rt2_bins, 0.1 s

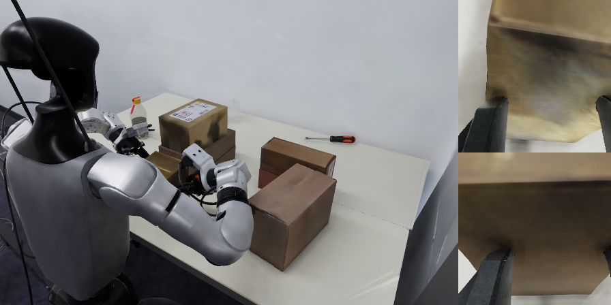R 232 -50 105, -4 87 -49, 100 4 1, 42. L 230 71 108, -8 -84 -54, -97 -5 23, 43. Camera -273 -499 595, 73 46 -51, 53 -85 1

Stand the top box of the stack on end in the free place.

0 128 128 126 128 128 128 123 128 128 127 128 128 128 125
